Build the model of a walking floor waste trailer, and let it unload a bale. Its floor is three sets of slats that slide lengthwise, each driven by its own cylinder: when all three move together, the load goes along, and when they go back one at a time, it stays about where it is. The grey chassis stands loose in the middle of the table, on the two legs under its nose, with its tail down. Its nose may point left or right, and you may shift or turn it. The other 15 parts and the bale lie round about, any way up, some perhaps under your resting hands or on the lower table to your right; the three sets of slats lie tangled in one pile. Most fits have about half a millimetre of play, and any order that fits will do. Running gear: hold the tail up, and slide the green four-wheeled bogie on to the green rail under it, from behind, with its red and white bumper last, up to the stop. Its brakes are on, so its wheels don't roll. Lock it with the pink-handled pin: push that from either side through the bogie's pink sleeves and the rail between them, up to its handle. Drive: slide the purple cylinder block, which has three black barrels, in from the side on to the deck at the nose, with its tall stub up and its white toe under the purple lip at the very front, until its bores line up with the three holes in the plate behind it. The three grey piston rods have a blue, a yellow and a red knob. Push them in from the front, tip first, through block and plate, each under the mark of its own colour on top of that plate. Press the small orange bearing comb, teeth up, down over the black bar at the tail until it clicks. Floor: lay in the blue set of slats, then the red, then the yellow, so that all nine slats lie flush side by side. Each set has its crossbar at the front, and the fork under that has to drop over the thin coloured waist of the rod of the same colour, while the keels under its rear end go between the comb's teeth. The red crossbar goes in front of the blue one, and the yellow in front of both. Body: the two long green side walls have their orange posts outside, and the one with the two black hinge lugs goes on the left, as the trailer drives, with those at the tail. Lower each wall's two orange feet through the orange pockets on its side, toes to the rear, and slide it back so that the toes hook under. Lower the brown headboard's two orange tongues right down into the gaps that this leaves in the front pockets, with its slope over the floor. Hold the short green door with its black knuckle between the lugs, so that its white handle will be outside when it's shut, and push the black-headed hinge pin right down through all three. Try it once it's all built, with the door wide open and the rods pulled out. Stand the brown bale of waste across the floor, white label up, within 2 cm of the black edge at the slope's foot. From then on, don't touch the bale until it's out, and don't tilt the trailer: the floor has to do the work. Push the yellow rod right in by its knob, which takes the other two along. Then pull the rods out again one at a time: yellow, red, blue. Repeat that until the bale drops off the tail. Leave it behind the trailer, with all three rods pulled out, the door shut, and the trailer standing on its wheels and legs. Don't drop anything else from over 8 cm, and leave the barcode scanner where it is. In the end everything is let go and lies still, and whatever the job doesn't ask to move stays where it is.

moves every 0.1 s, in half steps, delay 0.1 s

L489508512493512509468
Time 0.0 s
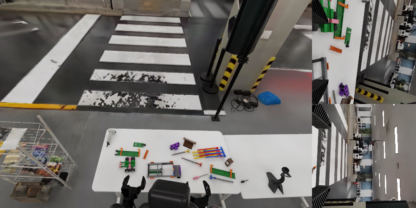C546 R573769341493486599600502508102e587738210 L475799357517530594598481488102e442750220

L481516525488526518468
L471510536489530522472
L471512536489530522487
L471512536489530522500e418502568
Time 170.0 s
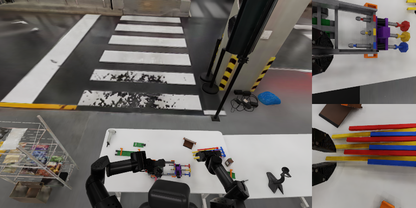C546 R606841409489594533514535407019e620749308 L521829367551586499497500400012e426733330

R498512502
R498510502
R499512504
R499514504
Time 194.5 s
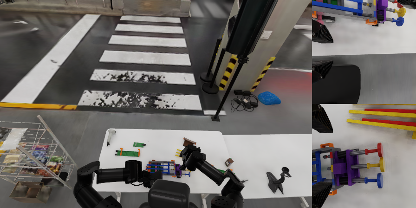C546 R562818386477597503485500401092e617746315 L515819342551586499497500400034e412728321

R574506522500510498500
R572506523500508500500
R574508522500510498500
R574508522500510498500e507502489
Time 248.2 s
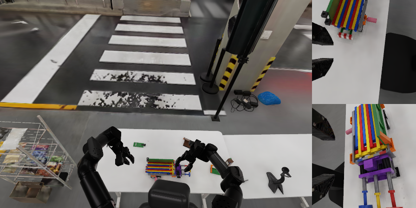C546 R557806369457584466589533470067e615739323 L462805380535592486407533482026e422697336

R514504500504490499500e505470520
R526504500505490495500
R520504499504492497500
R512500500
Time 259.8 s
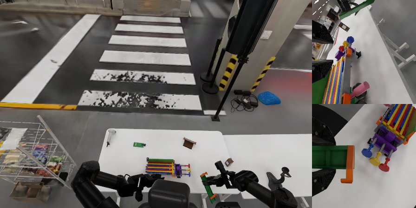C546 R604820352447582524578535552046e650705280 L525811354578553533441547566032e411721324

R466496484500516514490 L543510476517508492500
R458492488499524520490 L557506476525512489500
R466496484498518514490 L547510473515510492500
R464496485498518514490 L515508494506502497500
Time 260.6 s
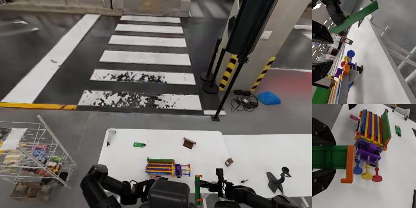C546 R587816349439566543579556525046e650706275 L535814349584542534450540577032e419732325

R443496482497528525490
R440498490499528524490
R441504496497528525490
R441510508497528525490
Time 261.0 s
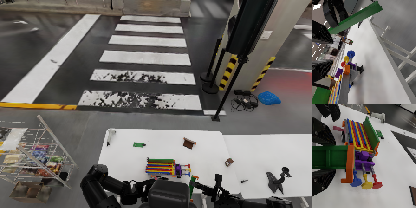C546 R577815348440556557572569509046e650709278 L536813349585541534450540577032e419732325

R440512518497528525490
R445514524497524525490e479564535
R453514523499520520490e479560521
R465512527500518516490
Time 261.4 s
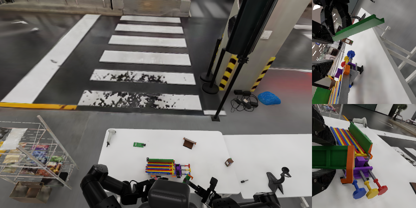C546 R567817353443547568560580495046e647719287 L536813349585541534450540577032e419732325

R476508513499508508490
R484506512501508506490
R486504516501510508490
R478504513499508508490
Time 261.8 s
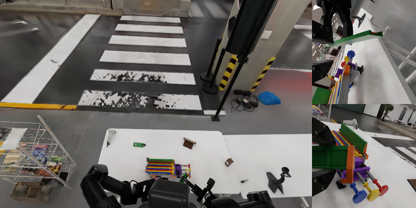C546 R563818357447543573554584490046e644726290 L536813349585541534450540577032e419732325

R484504512501506506490
R485504512501506506490
R487504510501506506490
R487502510501506506490
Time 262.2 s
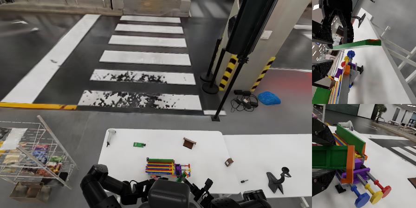C546 R560819359449541575550586487046e641730293 L536813349585541534450540577032e419732325

R487504510501506506490
R489502508
R492500503
hold
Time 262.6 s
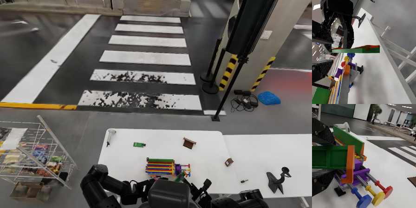C546 R559820361450539577547587486046e640733294 L536813349585541534450540577032e419732325

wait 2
L517510504
L531518508502500498500
L534518510
L523516509
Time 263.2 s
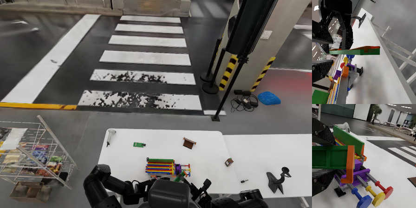C546 R558820361450539577547587486046e639733294 L540815350585540534450540577032e422734326

L519512507
L517510506
L510506503
L508504503
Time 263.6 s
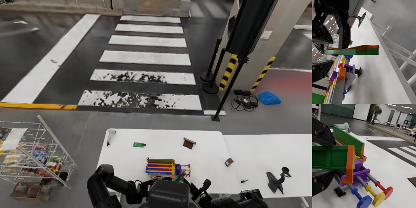C546 R558820361450539577547587486046e639733294 L544818351585540534450539577032e426737327

L509506505
L513508504
L513508504
L508506503
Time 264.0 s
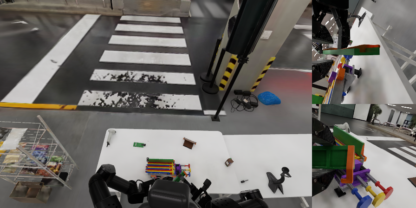C546 R558820361450539577547587486046e639733294 L546818352585540534450539577032e428738328

L502504502
hold
hold
hold
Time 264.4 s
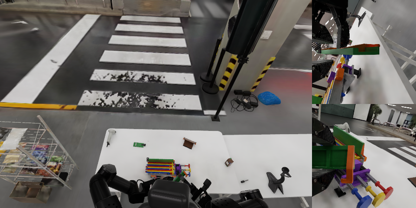C546 R558820361450539577547587486046e639733294 L547819352585540534450539577032e429738328

L500500498500500500469
L500500498500500500469
L500500500500500500478
L502500498500500500492
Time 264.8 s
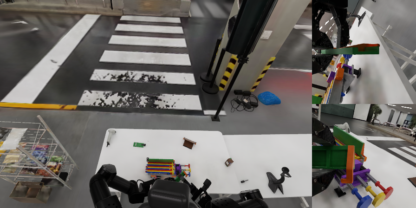C546 R558820361450539577547587486046e639733294 L547819352585540534450539577009e429738328

L502500498500500500492
L502500498500500500492
L500500500
L500500500
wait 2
R500500500500500500515
R500500500500500500515
R500500500500500500514
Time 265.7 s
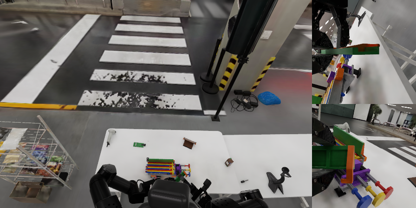C546 R558820361450539577547587486050e640733294 L547819352585540534450539577009e429739328

R500500498500500500507
R513490480
R525480460
R546484449 L485488510505512507492
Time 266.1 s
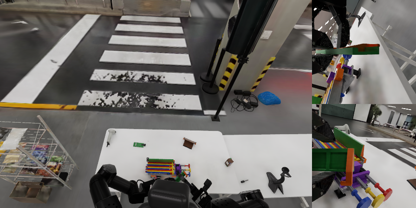C546 R559818359450538577546588487059e641731292 L547819352585540534450540577009e429737328

R552486455 L470478520510524517492
R565494471 L462470535515524518492
R571500486 L468472529514524516492
R564504495 L474480520510518513492
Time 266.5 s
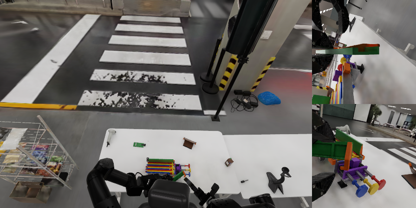C546 R570815352449538577546588487059e645724286 L542816355585547524459530586009e426728332

R536502501 L471478524512520513492
R510500503 L465474523512526516492
L458470534515528520492
L460468536515528520492
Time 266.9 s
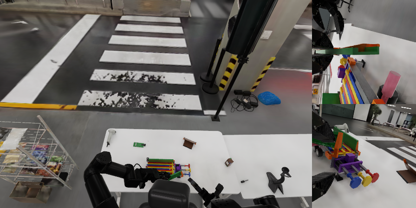C546 R576815352450539577546587486059e647720284 L536812358583555513473519594009e424716335

L460470534515528518492
L462470531517528518492
L464474531515526518492
L468478529512522516492
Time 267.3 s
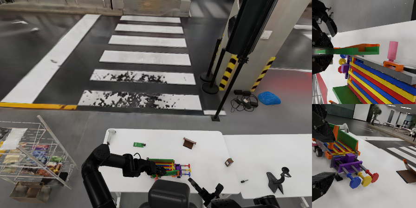C546 R576815352450539577546587486059e647720284 L528806364576565502492507599009e425704338

L475484524510516513492
L486502514505508507492
L495514507
L498520500
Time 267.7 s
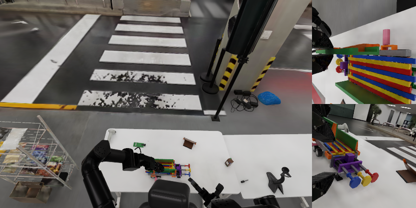C546 R576815352450539577547587486059e647720284 L524805367571570499501501600009e426698339

L498518500500502500492
L498516500
L498516502
L498516500
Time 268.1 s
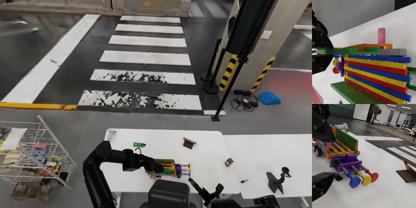C546 R576815352450539577547587486059e647720284 L524808367571570498502501600009e427701339

L500510500
hold
hold
hold
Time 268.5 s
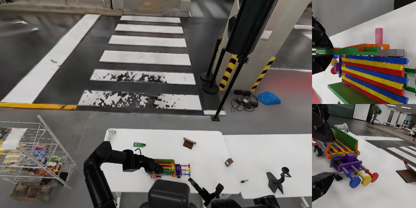C546 R576815352450539577547587486059e647720284 L523810367571570498502501600009e428702339

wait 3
L503502504502500500492
L505504505
L504504501
hold
hold
